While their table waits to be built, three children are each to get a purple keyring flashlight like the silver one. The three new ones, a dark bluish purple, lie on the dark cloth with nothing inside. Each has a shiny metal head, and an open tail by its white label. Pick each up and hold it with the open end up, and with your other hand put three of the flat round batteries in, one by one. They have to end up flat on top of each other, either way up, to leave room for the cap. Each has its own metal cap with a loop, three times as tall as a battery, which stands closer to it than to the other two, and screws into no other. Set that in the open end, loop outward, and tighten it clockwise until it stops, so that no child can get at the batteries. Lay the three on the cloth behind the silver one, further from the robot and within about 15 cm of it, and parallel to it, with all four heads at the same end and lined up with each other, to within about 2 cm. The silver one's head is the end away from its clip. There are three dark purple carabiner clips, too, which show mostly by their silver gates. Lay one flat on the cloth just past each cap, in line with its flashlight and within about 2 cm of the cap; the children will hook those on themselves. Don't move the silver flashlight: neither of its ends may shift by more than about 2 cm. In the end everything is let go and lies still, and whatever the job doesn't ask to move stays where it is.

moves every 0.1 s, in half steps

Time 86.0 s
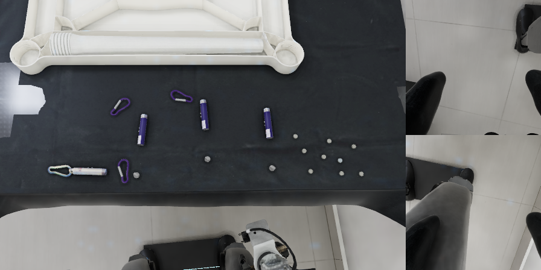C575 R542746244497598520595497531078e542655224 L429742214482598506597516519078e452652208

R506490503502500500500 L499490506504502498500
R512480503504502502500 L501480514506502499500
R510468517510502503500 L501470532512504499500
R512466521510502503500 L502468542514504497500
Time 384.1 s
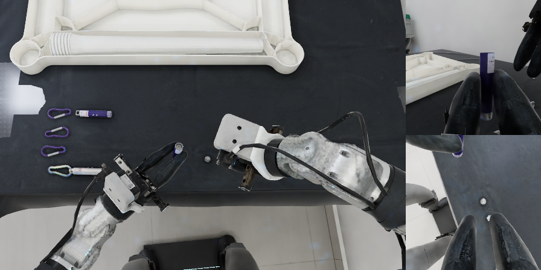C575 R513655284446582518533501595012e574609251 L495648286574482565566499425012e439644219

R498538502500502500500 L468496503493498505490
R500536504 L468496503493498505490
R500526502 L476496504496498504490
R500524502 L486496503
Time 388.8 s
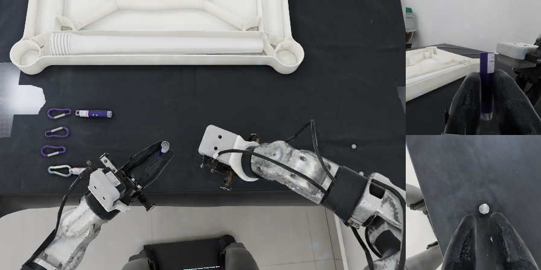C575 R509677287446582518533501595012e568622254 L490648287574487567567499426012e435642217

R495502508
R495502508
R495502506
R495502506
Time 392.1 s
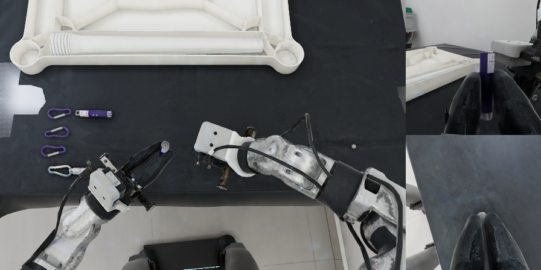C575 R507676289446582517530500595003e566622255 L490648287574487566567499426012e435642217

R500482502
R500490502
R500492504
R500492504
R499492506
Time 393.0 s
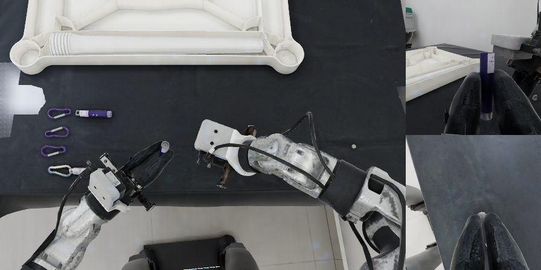C575 R507674289446582517530500595003e567621255 L490648287574487566567499426012e435641218

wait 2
R502488500508496499498 L502502500501506506490
R504476500514492499498 L502504500503512510490
R506468503520488500498 L504506500505514515490
R502466500522488500498 L502508500502514516490
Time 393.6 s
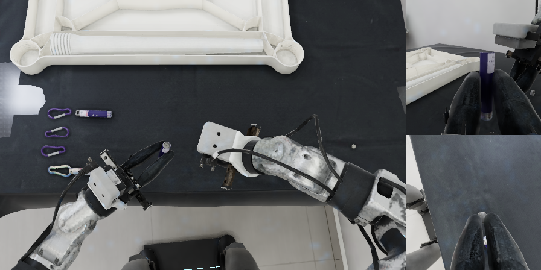C575 R508670289445581521527494596003e569618254 L490648287578489561562504422012e434640219

R500466500524488500498 L502510500502514516490
R496466496524488500498 L502510500504516518490
R496466496524486500498 L504510500504516518490
R497468494520488500498 L502510500504514516490
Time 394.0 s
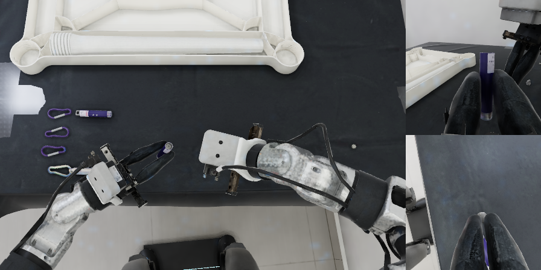C575 R509665288444578527520481596003e572615252 L491648286584495554554511416012e433638222

R497468494520488500498 L502510500504514516490
R497468490522488500498 L502510500504514518490
R497468490524488500498 L502510500506516519490
R495470489522488500498 L500510500504514516490
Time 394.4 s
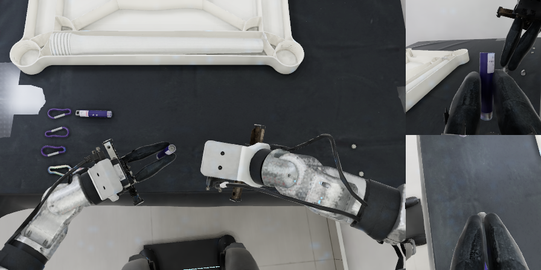C575 R509659286442575533514469594003e574612250 L491650286589502546545518412012e432636225

R495472487520488500498 L500510502506514517490
R497472488520488500498 L500506502508514517490
R497470488522488500498 L500508502508514519490
R495472489522488500498 L500508502506512517490
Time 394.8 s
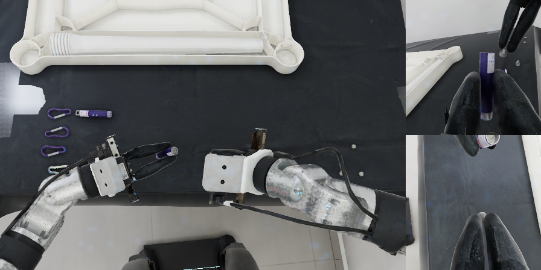C575 R508654284440571538507458590003e576609248 L492651286592509537534526410012e432635228

R495472487522488500498 L500508502508512517490
R497472488522488500498 L500508504508512517490
R497470488522488502498 L500506504510514517490
R497474488520488502498 L498506504511512515490
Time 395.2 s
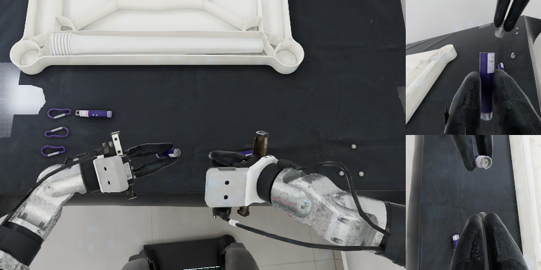C575 R508648283437565543502446584003e578606245 L492652286594516530524533409012e433634231

R495474487520486502498 L498506504513514515490
R495474485522486500498 L500508502514514517490
R497472486524484500498 L502506504514516517490
R497484490516488500498 L500506502511512513490
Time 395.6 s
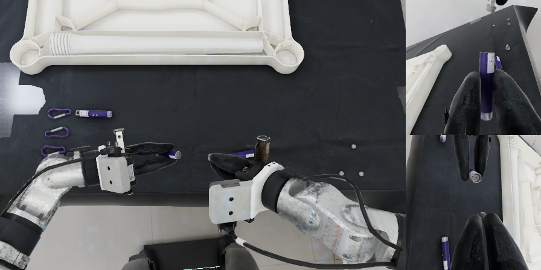C575 R507643281434560546496437577003e580604242 L493653285595522524514540409012e433633233

R495486489518482498498 L500506504515514515490
R493486489522476496498 L502508502520518520490
R495490489525468490498 L504508504526524525490
R495500493523464488498 L502512504526526527490
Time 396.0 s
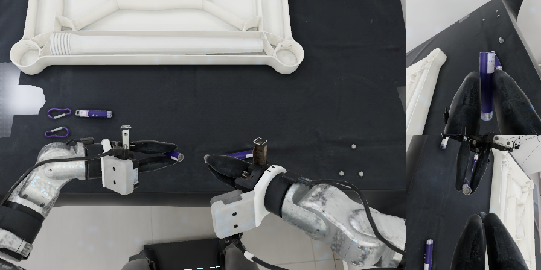C575 R506639279429554544485426566003e580601240 L493654285594529516499550413012e435632237

R496510498520462484498 L500510504516516518490
R498514500520464482498 L498506504507506509490
R498516500520464482498 L498500504
R496516500522462484498 L497498506
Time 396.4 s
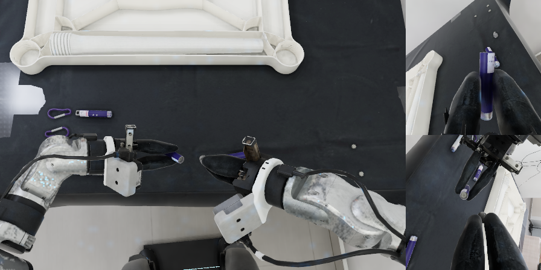C575 R504639279424555534464420548003e580602241 L494655285593535511489555417012e436631239

R496516500522462482498 L497498506
R496516500520462482498 L497498506
R498516500520464482498 L500498504
R500516500520464482498 L500498504
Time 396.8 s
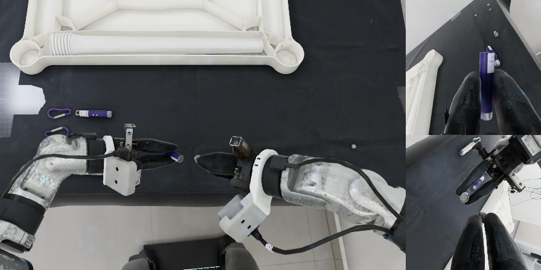C575 R503640279422558525448419526003e579604244 L493655285593535511489555417012e436631239

R500516500520464480498
R500516500520464480498
R500518500518464478498
R500518502518466476498
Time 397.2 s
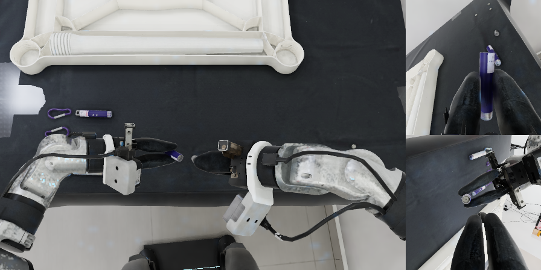C575 R502640279424564516436423501003e576605248 L493655286593535512489556418012e436631239

R500518502516468475498
R500518504517468473498
R500518504517468471498
R502518504517470471498
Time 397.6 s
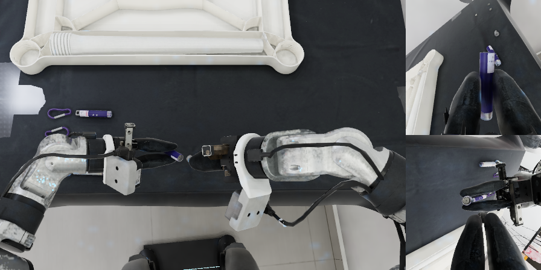C575 R500641279432572509428435478003e572606254 L493655286593535512489556418012e436631239

R506518503510482481498
R504518502508484481498
R502514504510482481498
R500512504510482481498
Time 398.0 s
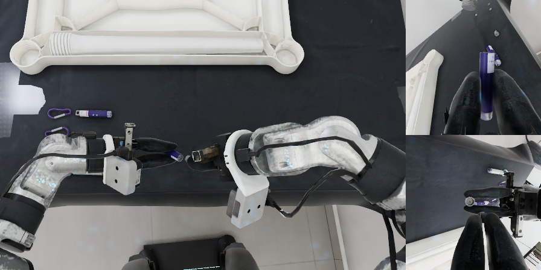C575 R500642280438578507425445464003e568605257 L493655286593535512489556418012e436631239

R504514504510484481498
R502514502510484483498
R502512502510484483498
R502512504507486485498
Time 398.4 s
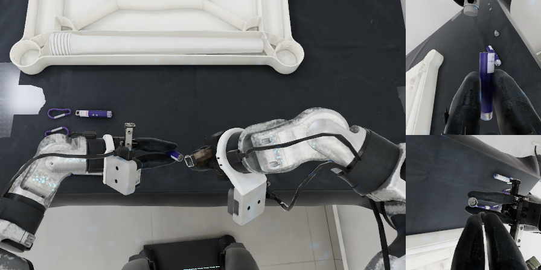C575 R500643280445583507425454453003e565604260 L493655286593535512489556418012e436631239

R502510504505486484498e479506514
R502512504507486485498
R499506506509486485498
R501506506509486485498
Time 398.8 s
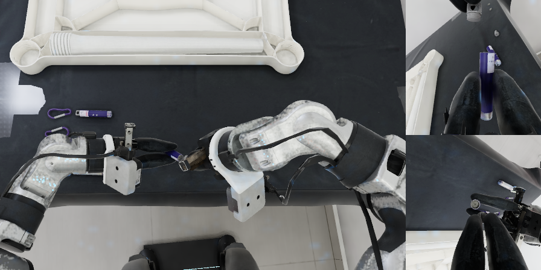C575 R499644280451587507426463443003e562604262 L493655286593535512489556418012e436631239

R499506506509486485498
R502512504508486483498
R502512504510486483498
R502510504507486485498
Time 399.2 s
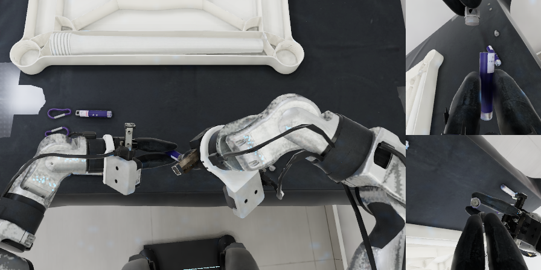C575 R499644281458590508430473434003e558603264 L493655286593535512489556418012e436631239

R504510504505492490498
R504508504501498494498
R504506502
R504506502
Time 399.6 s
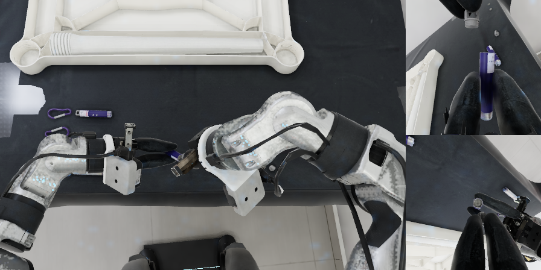C575 R499645281460591508431476432002e557603265 L493655286593535512489556418012e436631239

R502506500
hold
hold
hold
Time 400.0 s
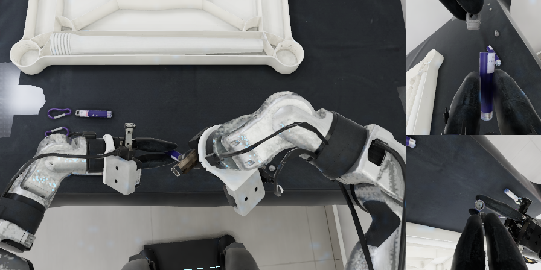C575 R499645281461592508430476433002e557603265 L493655286593535512489556418012e436631239

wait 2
R500504498
R500508498
R500510498
R500510500
R498510498
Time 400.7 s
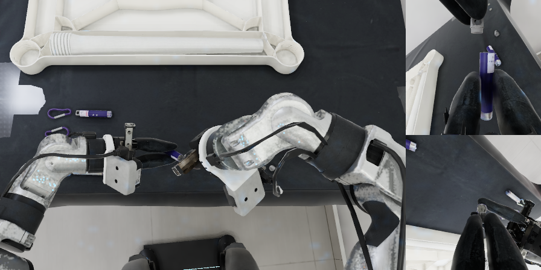C575 R500647281461592508429476434002e557604265 L493655286593535512489556418012e436631239

R498508498
R496506498
R498506500
R496506500
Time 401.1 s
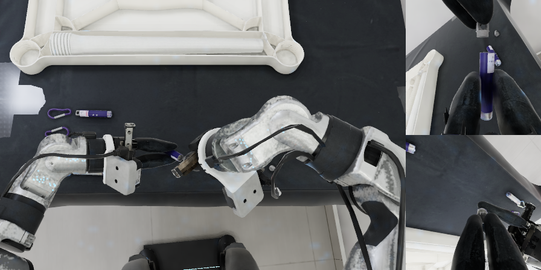C575 R500648281461592508429476434002e557605265 L493655286593535512489556418012e436631239

R498506500
R498504500
R498504500
R496502502
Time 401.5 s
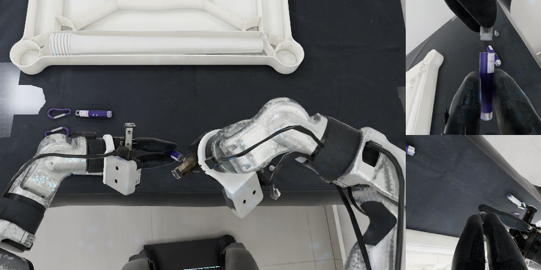C575 R499650281462592508429476434002e557605265 L493655286593535512489556418012e436631239

R496502502
R494502503
R496502504
R494502503
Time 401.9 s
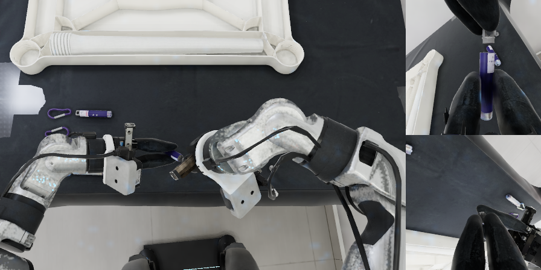C575 R499650281461592507430476433002e556606265 L493655286593536511489555418012e436631239

R496504504
R496502504
hold
hold
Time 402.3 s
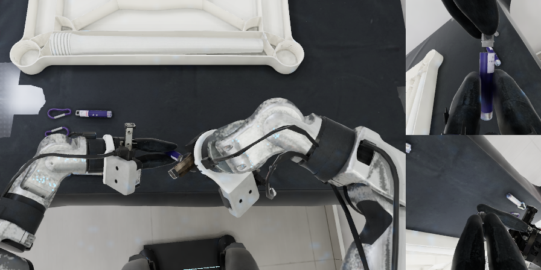C575 R498650281461592508430476433002e556606265 L493655286593536511489555417012e436631239

hold
hold
hold
hold
R498502502
